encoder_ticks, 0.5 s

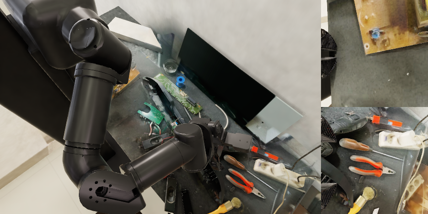R joints 60 -37 -47 -124 -109 23 -62, 185 -599 182, 22 -45 -87, -90 -43 0, 69. L joints -11 32 -102 -114 101 -5 82, -80 23 12, -19 1 -98, -8 -100 0, 11. Camera -115 -567 957, 30 35 -89, 75 -66 0
2725,1627,1517,643,805,2313,1339,69,1922,2407,883,747,3203,1996,2978,11

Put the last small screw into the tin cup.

2725,1627,1517,643,805,2313,1339,69,1909,2403,867,747,3206,1983,2976,0
